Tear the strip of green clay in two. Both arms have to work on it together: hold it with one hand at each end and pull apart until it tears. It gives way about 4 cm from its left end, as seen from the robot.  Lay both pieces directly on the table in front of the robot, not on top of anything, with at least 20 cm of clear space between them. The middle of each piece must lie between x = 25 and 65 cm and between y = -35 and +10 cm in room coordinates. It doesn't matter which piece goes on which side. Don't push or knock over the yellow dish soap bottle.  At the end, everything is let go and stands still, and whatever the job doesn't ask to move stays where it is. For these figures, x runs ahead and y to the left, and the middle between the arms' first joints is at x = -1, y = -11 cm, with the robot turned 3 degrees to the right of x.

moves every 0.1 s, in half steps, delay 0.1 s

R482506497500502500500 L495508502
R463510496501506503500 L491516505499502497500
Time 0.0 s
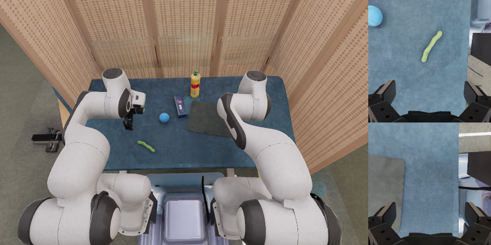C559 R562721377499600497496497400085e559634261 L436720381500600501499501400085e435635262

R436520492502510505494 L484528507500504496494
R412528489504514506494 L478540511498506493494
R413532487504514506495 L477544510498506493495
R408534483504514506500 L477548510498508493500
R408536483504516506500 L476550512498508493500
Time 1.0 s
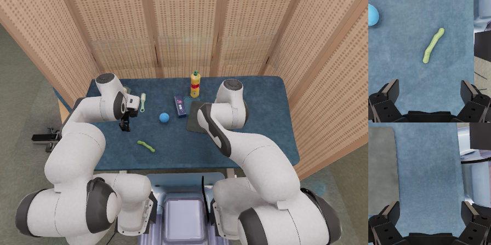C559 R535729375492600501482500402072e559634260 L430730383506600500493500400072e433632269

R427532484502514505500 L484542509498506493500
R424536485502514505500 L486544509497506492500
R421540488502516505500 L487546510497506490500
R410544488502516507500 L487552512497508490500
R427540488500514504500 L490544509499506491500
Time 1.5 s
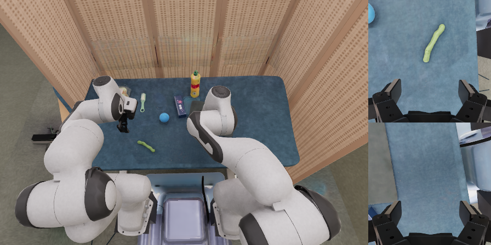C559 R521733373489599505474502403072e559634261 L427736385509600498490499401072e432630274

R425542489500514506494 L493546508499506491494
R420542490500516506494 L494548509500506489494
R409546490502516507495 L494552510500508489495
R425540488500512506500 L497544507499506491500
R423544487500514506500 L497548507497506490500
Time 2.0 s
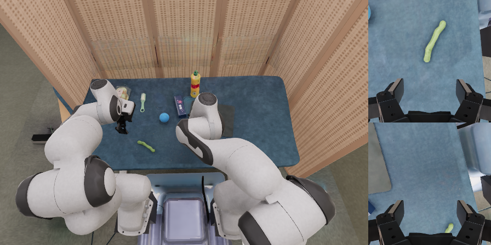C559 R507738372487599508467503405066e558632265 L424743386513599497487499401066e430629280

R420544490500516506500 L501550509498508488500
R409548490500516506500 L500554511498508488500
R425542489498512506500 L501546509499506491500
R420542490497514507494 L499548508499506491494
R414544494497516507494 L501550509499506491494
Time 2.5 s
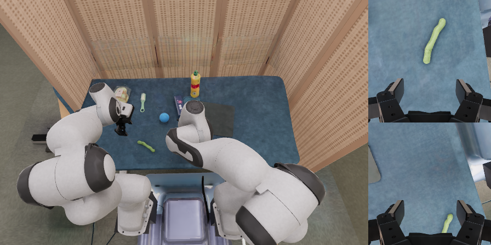C559 R495745370485598511461504408064e555630272 L423750386516599496483499401064e429627287

R403548494498516510500 L501554509500508489495
R419542494497514507500 L502546507499506491500
R417546493496514509500 L502548507499506491500
R414548494496516509500 L503550508499506491500
R407554495498516510500 L503554508499508491500
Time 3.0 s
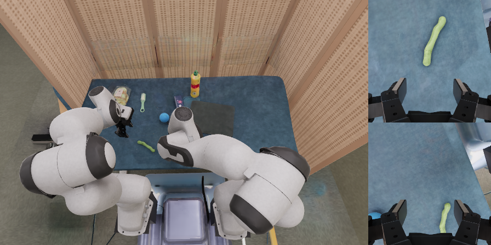C559 R481751369482597514453504412059e550628282 L423757387521598495480499402059e429627295

R425548498497512507500 L502546507498506493500
R426552501498512506494 L503548508498506493494
R424558507498514506494 L503550508498506493494
R415564507497516507495 L504554510499508491495
R428554504494514509500 L503546510500506494500
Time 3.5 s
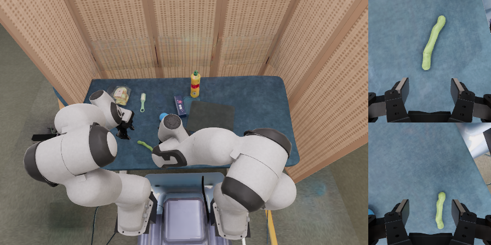C559 R469758369481596518446506416053e545628296 L423764386525597493477499403053e428627302

R430556502494512510500 L503544510500506494500
R438554504494512510500 L504540510500506496500
R443554503496512509500e489530627 L504536510500506496500
R448554501494512509500 L504534512500504496500
R458548498493510508500 L502530512
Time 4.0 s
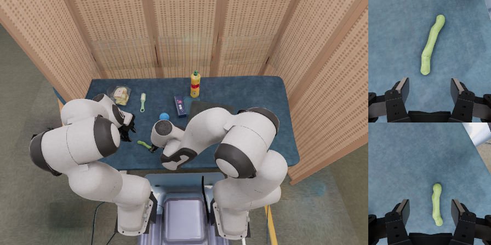C559 R460766370479595521441504419053e543630314 L425770386527596492474500404053e429627309

R464542499493506506494 L500526511499504497494
R470536501496506505494 L500524511499504497494
R474532500497504503500 L500520511
R477530499 L502520512
R479528498499504502500 L501520509
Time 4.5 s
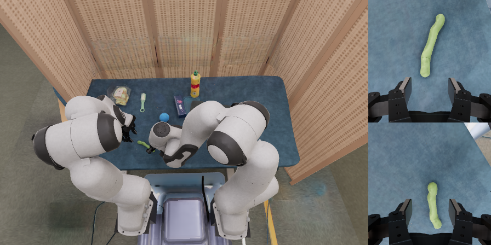C559 R456771370477595520438501421047e539633321 L425773386528595491472499404047e429628313

R482528502 L501520509501502496500
R483526500 L501518509
R486522499 L501516509
R487518499 L498512510
R489514500 L498510510
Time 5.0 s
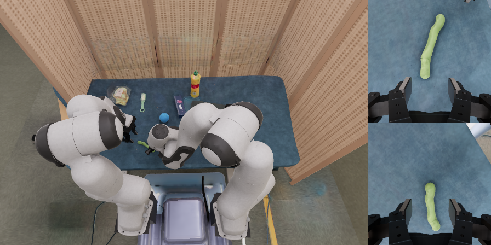C559 R455773370477595521438502422047e535635321 L425774386530595491472500404047e430628315

R491514501497504503500 L498510510
R492512499 L498510510
R492512499 L499510508
R493512497 L500508506
R494510498 L500504504
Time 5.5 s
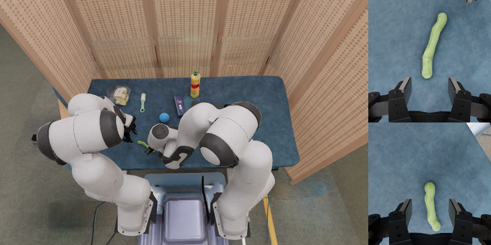C559 R454774370476595520437501422047e534635321 L425775387530595491472500404047e430628316

R496506500
hold
hold
hold
hold
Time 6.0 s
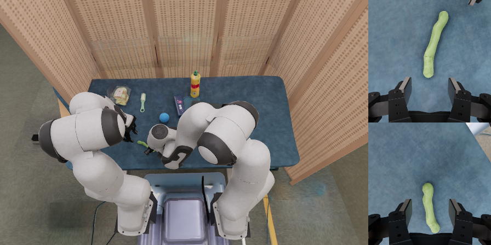C559 R454775370476595519437500423047e533636322 L425776388530595491472500404047e430629317

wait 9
L501500496
L500500496
L500500494
L500500494
R498518506 L510524496
R493536512 L519542497500502500500
R490548515 L522554498
R485558511 L520562499499506504500
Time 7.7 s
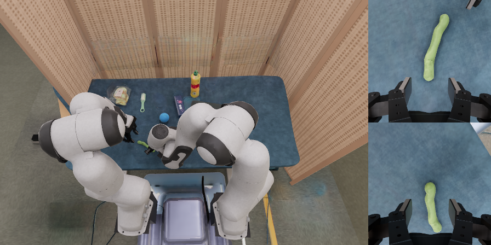C559 R454777371476595520436501423047e531637323 L427777387532594493472502404047e431629319

R480558512 L514560501498506506500
R478554513 L509554504498506506500
R478546513 L507548505498504506500
R480540512e453528505 L503540508
R483536510e456524502 L503536510
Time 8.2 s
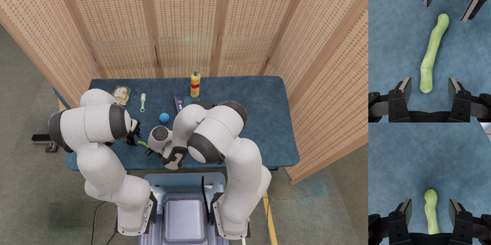C559 R453784372476595520436500423047e525640325 L430785385531595491470501404047e433631325

R484534509 L502534512
R486532507 L503534514
R487530510 L503532514
R490524513 L500526515
R491520512 L500522515
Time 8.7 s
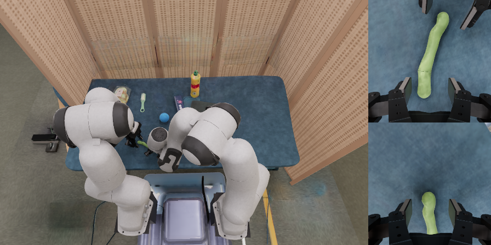C559 R452787373476595519435499424047e521642324 L431788385531595491470500405047e434632329

R492518510 L498516516
R491516507 L498514516
R491514507 L498514516
R491514505 L498514516
R493514506 L499514514
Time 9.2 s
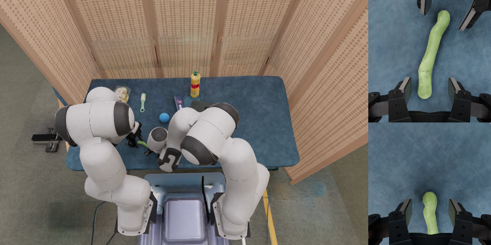C559 R451788373476595520436500423047e520643325 L431789385530595491470500405047e435633330

R496512505 L498512510
R497506503 L499508504
hold
hold
R501496498 L500496500
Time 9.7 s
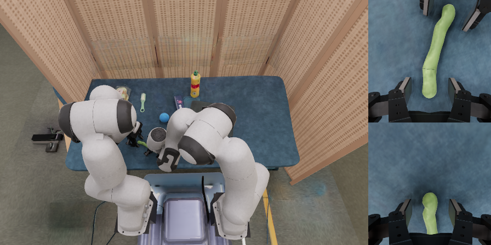C559 R450789374476595520437500422047e519645326 L431791387529595490469499405047e435634333

R503496499 L500494500
R503496499 L500494500
R503496499 L501494498
R503496499 L501494498
R503496499 L501494498
R503496499 L501494498
R503496499 L501496498
R503496499 L501496496
R503496499 L500498496
R503496499 L500500494
R503498497 L500500494
R503498497 L500500494
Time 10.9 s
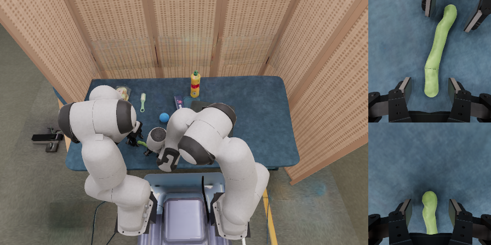C559 R450789374476595520437500422047e519645326 L431790387529595491469500405047e435634333

R503500497 L500500496
R505500498
R505500498
R503500497
hold
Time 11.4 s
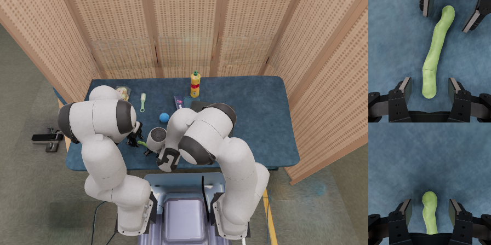C559 R450789374476595520437500422047e519644326 L431790387529595490469500405047e435634332

R500500500500500500460 L500500500500502500460
R500500500500500500460 L500500500500502500460
R500500500500500500460 L500500500500502500460
R500500500500500500467 L500500500500502500466
R500500500500500500476 L500500500500502500475
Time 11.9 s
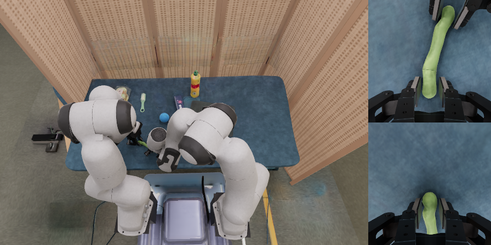C559 R451789374476595520437500422017e519644326 L431790387529595491469500405017e435634332

R500500500500502500483 L500500500500502500483
R500500500500502500484 L498500499500502500483
R500500500500500500484 L498500499500500500483
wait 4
R500492500 L498492499
R500484500 L498484499
R500472500 L498472499
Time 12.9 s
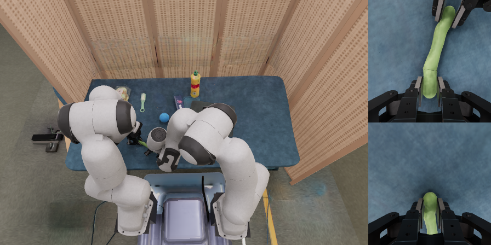C559 R450789374476595520437500422016e519644325 L431790387529595491469500405017e435633332

R502462501 L501462498
R505458498 L501458498
R508458497e528472472 L501460496
R514466493e524474471 L501466496
R519474486 L500476494
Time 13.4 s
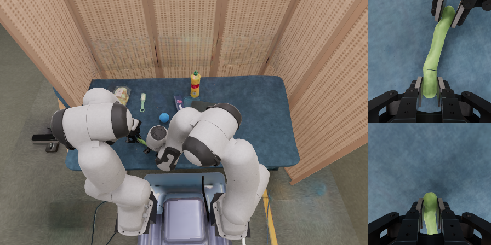C559 R450782375475595521436500423016e523641323 L431783388530595492468502405017e433631326

R528480479 L496484494
R535484477 L493488497
R543486474 L488490502
R543486474 L490490503
R536488474 L494490504
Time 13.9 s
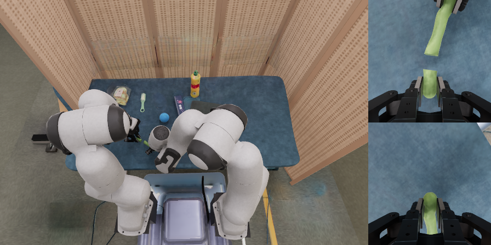C559 R455780372476595520435500424016e526638320 L429781387529595492468502405017e432630323

R530488478 L495490507
R523490481 L497490507
R519490484 L497490507
R516492487 L497490507
R513492488 L496492509
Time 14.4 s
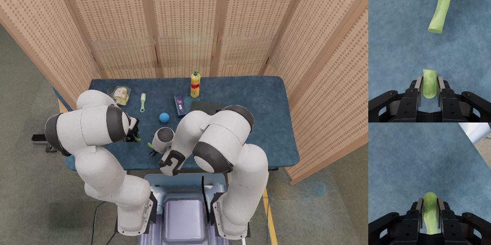C559 R461779368477595519435500424016e530635317 L428780387529595492468502405017e432630322

R513492488 L496492509
R508492490 L498492510
R504494495 L498494510
R499494497 L500494511
R496496500 L501494509
